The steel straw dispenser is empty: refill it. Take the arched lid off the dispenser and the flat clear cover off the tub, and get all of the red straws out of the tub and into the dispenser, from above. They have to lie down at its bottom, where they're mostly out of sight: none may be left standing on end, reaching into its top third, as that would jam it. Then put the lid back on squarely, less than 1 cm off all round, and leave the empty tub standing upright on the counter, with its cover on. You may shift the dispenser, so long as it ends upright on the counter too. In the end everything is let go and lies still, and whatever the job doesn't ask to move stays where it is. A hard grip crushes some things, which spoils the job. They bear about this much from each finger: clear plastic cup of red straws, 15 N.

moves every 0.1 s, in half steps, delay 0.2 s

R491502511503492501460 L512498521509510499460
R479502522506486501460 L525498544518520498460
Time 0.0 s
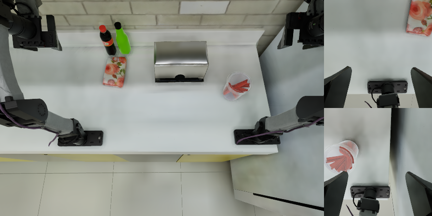C571 R618649359499590544600501499087 L396646358500590543600500500087

R461510539511474502460 L549500573532536498466
R442516554512462504460 L573500593543550495489
R421526566515450504460 L603494609559568494494
R406526576519442507479 L626480618575580493500
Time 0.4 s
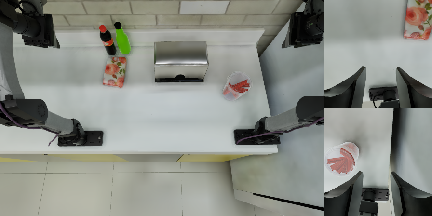C571 R614650362495589546600501508022 L401650365507587548599499487037

R394532575519436507500 L652472610585592490500
R385534573520436508500 L668462601593598490500
R380534565521434510500 L680458573597602490500
R377532557521436510500 L683454550600602488500
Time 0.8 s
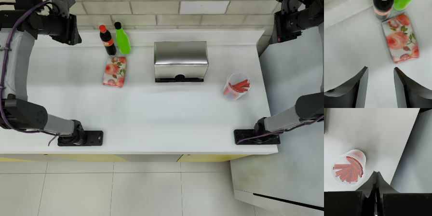C571 R599656372479586547593503536000 L422656378534572561586503449037

R374532547522436511500 L679452514599598486500
R371532537522436511500 L670448491598594484500
R372534524521438513500 L645448474586580485500
R373532519520440511500 L620450467575568486500
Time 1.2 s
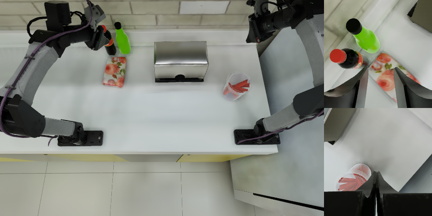C571 R580663378462582543577503564000 L449662380567548556553521418037

R390528512517448510500 L580456472554548487500
R404524507514456510500 L551464475539534490500
R433520504508468509500 L529462485529520493500
R453516503506478508500 L518466488522514493500
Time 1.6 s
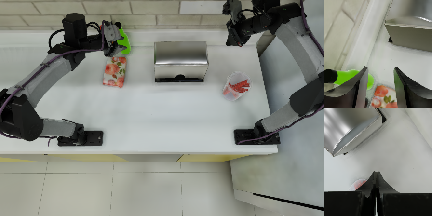C571 R563669379449578535558501582000 L463663375583533545532538413037

R471510503504486507500 L513464491517510493500
R479506502503490505500 L510468490515508494500
R482502502502492503500 L508470490514508495500
R484500501502492503500 L509472489514508495500
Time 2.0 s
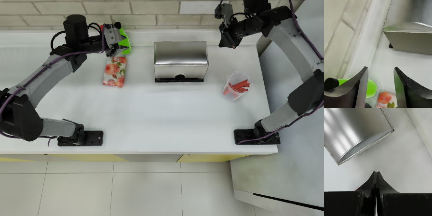C571 R559671379446577533552500585000 L465662375584531544530541414037

R484500501501492504500 L508474490511506495500
R484502501501492504500 L505482494508504497500
R487500502501494504500 L503492498
R491498501
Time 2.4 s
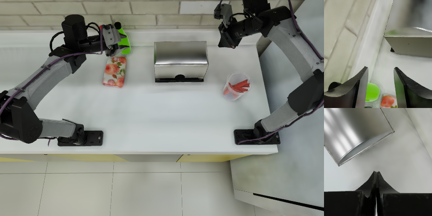C571 R558671379445577532551500586000 L466658373586526543528545415037

R496496501
hold
hold
hold
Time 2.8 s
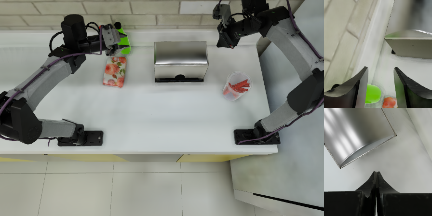C571 R557671380443576532549501587000 L466658373587526543528546416037

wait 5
L505510504507506503500
L512516507515514504500
R500500500 L529534511536530510500
R500502500 L543552517552544513500
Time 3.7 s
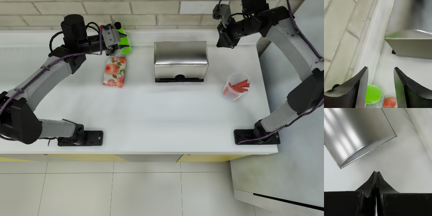C571 R557671379443576532549501587000 L466658373587525542526549417037

R492514498502500503500 L553564515567556513500
R486528497504500507500 L556562508579562509500
R477542494506500513500 L557548498589562503500
R470538491511500517500 L555542489594562496500
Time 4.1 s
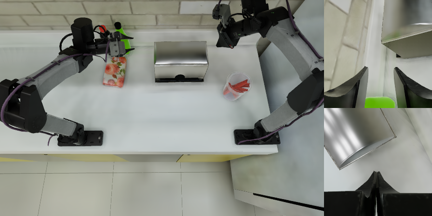C571 R556674380443576531549501587000 L472668375593523527504569428037

R463512499514502517500 L550536485592552493500
R460490505517502518500 L544532487586542492500
R461474510516502516500 L538528489578530490500
R467476505511504512500 L534524494573520489500
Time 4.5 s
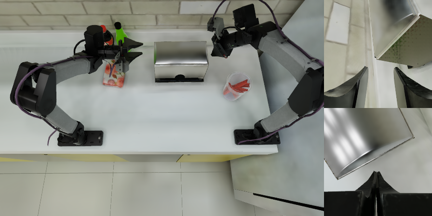C571 R552684378440573531547502588000 L480677373598515509489592462037

R477476501506504508500 L525520498557514491500
R483480500504504507500 L518516502543508492500
R486480500503502505500 L509506503528504495500
R487480499503502505500 L506506501515502497500
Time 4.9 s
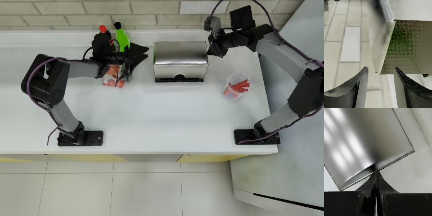C571 R549683379438571533548501588000 L484681372600509504491599492037

R490482500503502505500 L503512501
R489482498503502505500 L500518500
R490482500503502505500 L500522500
R490482500503502505500 L500524500
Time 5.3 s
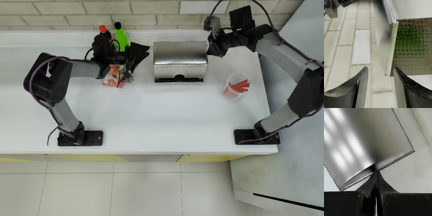C571 R549683379438571533548501588000 L485679372600506504494600501037

R490482500503502505500 L500524500495502503500
R493484500 L500516500
R496486501 L500508500
R498490501 L500504500
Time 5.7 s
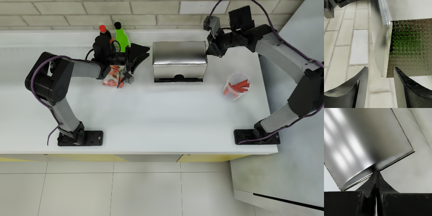C571 R548682378437570534549501587000 L485681372600507504493600500037

R498490501 L498504501
R500492500 L498504501
R500494500 L498504501
hold
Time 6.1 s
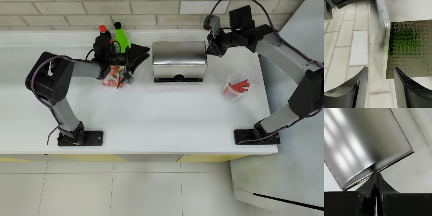C571 R548681378437569535549501587000 L485682372600507503493600500037

hold
hold
hold
L501496502
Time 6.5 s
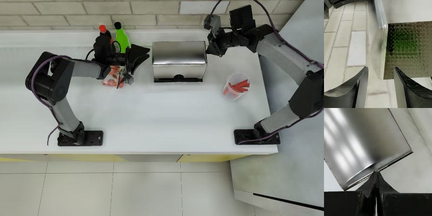C571 R548681378437569535549501587000 L485682372600508503492600499037

L501496502
L504496502
L507496503
L514496503
L521494503
L526490502
L527488504
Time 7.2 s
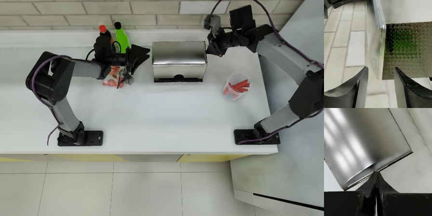C571 R548681378437569535549501587000 L486683371600508502492600498037

L518480509502494499500
L513474513502492499500
L507462514502492499500
L508448512502492499500
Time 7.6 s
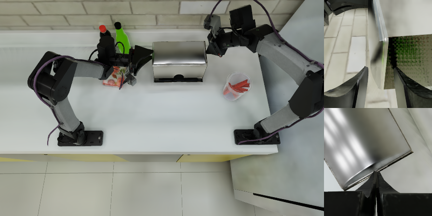C571 R548681378437569535549501587000 L489683370600508500492600499037

L508444509503494498500
L507438507505494497500
L507442503507496496500
L507446503508496494500
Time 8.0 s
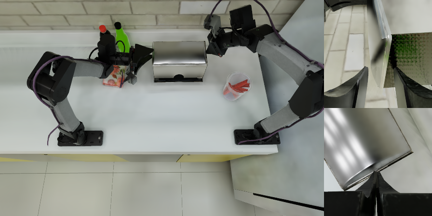C571 R548681378437569535549501587000 L489682372599510502490599495037

L507448503508496494500
L507450503510496493500
L507450503511496495500
L507450503511496495500
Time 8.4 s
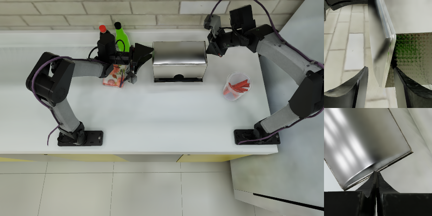C571 R548681378437569535549501587000 L489681372599510502490599494037

L506452501511498495500
L506464501508500494500
L504476499507500496500
L501490502
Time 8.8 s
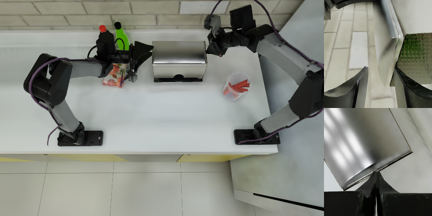C571 R548681378436569535549501587000 L490676372600509503491600497037

L498494501
L498494501
L498494501
hold
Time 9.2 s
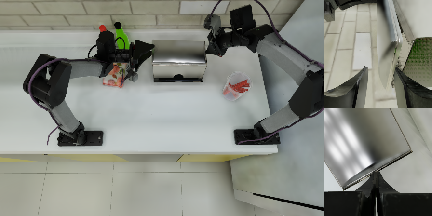C571 R548681378436569535549501587000 L490675372600508503492600497037

hold
hold
L497504499
L497506499
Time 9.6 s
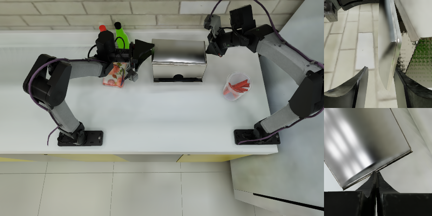C571 R547681378436569535549501587000 L490675372600507503493600499037

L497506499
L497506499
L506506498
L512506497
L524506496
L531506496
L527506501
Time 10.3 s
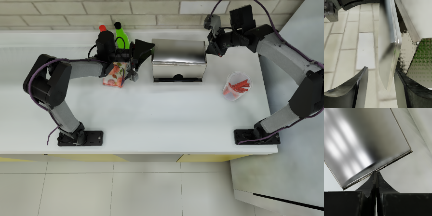C571 R547681378436569535549501587000 L491674372600507504493600500037

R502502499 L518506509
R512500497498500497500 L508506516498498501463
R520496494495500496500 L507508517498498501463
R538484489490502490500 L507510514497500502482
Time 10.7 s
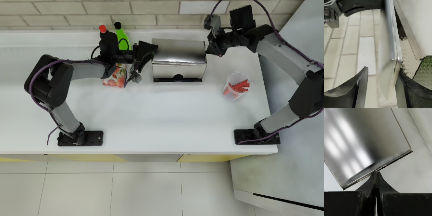C571 R548681378436569535549501587000 L494674370600507503493600500019

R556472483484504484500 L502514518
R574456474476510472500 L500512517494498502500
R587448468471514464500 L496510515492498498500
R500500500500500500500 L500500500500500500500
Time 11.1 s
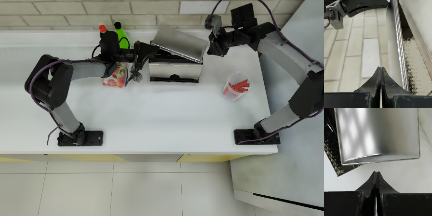C571 R550677377438572532548503587000 L496671370600505502495600503000

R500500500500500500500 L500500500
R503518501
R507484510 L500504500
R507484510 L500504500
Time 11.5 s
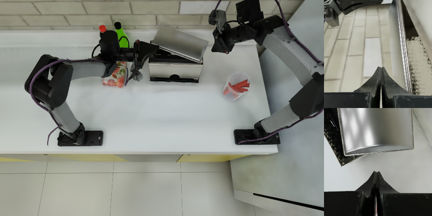C571 R552674376439573531549503587000 L496670370600505502495600503000

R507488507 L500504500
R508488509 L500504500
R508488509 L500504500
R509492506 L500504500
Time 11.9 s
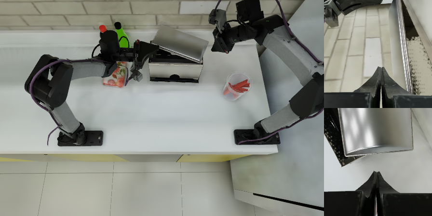C571 R552673376439572532549503587000 L496670370600505502495600503000

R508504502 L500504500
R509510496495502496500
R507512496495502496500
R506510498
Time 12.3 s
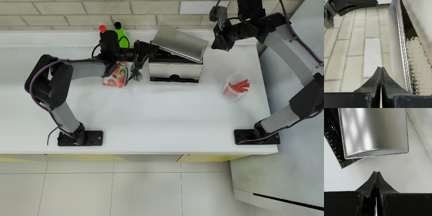C571 R551671377438571533549502587000 L496671370600505502495600503000

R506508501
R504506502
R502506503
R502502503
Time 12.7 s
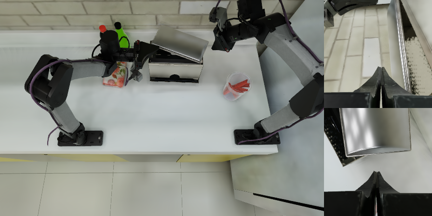C571 R552672376439572532549503587000 L496671370600505502495600503000

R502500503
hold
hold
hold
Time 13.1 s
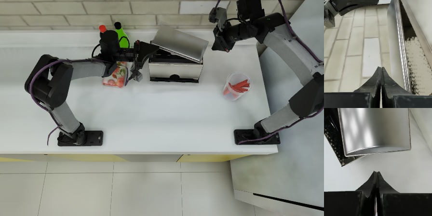C571 R552672376440573532549503587000 L496671370600505502495600503000

hold
R498492511522486500540 L492510510488496503500
R496482522543474502540 L482522520477494509500
R497476521573452504531 L468528539462488516500
R496468512597436504505 L455530552451484521500
R495450503615424506500 L449526561444482524500
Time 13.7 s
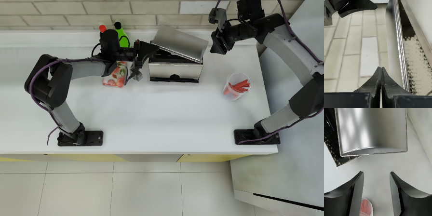C571 R553674378439571535542493590041 L494672373600508503492600497000

R489434505628418507500 L447526560439482524500
R485434513636424504500 L447528560439480524500
R481440515639432502500 L450538558436478524500
R472448509643442500500 L470558552438478523500
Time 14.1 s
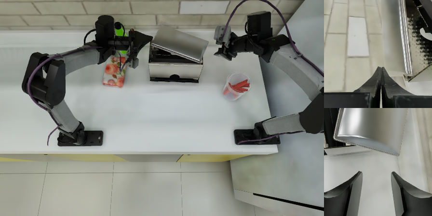C571 R556673377426553541512450586043 L487668386598518511485596477000

R469446504647450499500 L487578545437478521500
R472456497641458501500 L509590530440482519500
R477460494634462501500 L523590520446484517500
R480480492598470501500 L519574514457488512500
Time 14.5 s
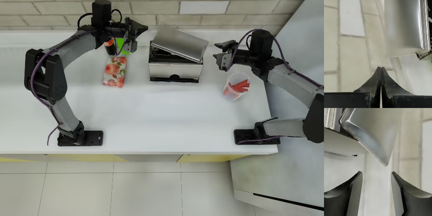C571 R553677376416531545493413548043 L484668395594529517481588456000

R484502487565478499500 L517560508470492509500
R485484486544484501500 L509548503477496506500
R490474485532488505500 L506540501483496504500
R493470486525490505500 L506538498485498503500
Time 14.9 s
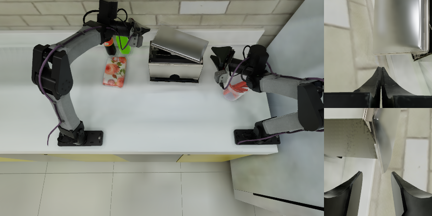C571 R552682376412520544488403519043 L486673398592535518480581445000

R494480485517492503500 L505538497485500503500
R496490483511492502500 L507536496487500502500
R496494483510494500500 L507536496487502502500
R495494486508494502500 L507532496488502501500
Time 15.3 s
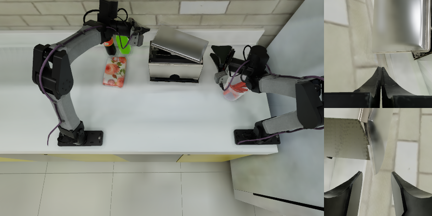C571 R551679376411516543488401512043 L486674399592535519480580444000

R497492492507496503500 L505522494493502500500
R497490495 L504506495
R499494498 L504498495
L502498496
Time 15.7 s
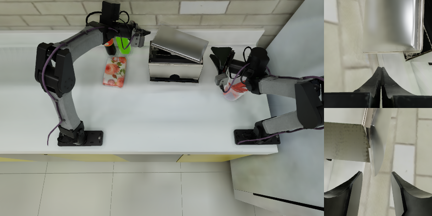C571 R551678374410513541489401508043 L487678398591537517480577440000

L502498496
hold
hold
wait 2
R496502501 L508498494
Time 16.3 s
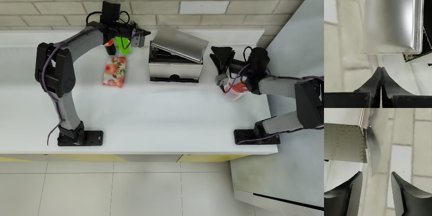C571 R551678374410513541489401507043 L487678398591537517480577440000

R490500500501500502500 L514498493
R485504503 L522500490
R482508510502502503500 L525500490
R478512510 L524500493
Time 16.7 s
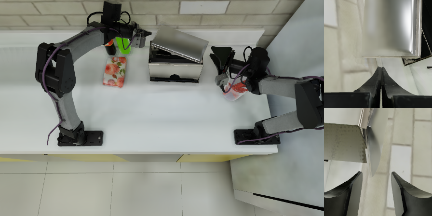C571 R550677374410512541490401506043 L489678397592537515479577439000

R476508511499502506500 L521502495
R486502515499504506500 L517502500504494502500
R492498517501506504500 L517502500504494502500
R496494515499506503500 L516500502504494502500
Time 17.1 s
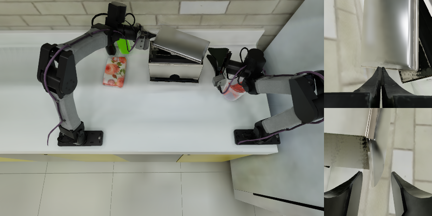C571 R547680374409511539491401506043 L494678394592536513478577439000

R496492512499506503500 L516500502504494502500
R496494512 L516502502504492502500
R495494511 L516502502504492502500
R495494511 L507502507504492502500
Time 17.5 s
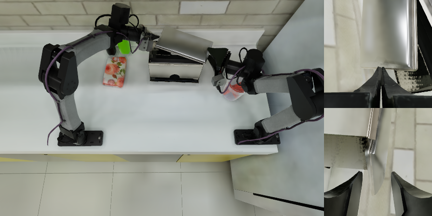C571 R547680375409511540491401506043 L497678392592536512478576439000

R495494511 L498502511504492502500
R497494509 L493502514504492502500
R498492508 L493502514504492502500
R499492506 L493502514504492502500
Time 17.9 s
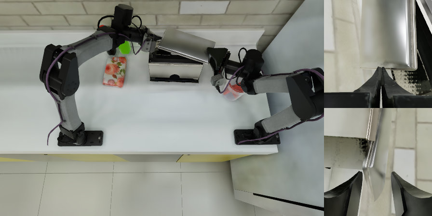C571 R547681376410511541492401508043 L499678391592537512478576439000

R499496503 L491502516506492501500
L493502514506492501500
L493502512504494502500
L495498511504496502500
